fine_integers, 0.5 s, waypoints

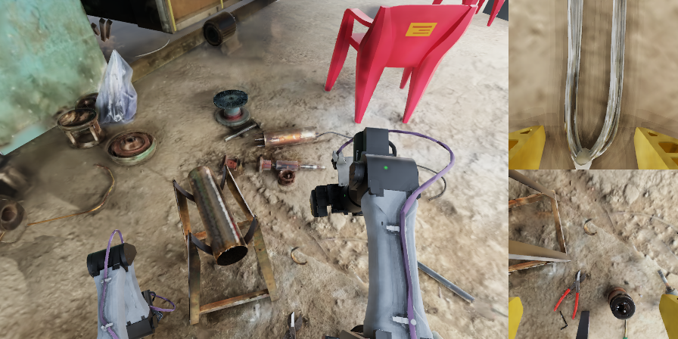R 275 -280 614, 45 -1 -89, -2 -100 0, 93. L 242 353 18, 29 40 -87, 80 -60 -1, 60. Camera -91 -66 1124, 70 -3 -71, -7 -100 -3
27518,-27987,61373,30562,-349,7206,9300,24194,35284,1780,-25295,-12685,-6645,6014

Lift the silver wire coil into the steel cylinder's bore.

27515,-27984,61378,30562,-350,7208,9300,24184,35076,1202,-25390,-12576,-6619,5902
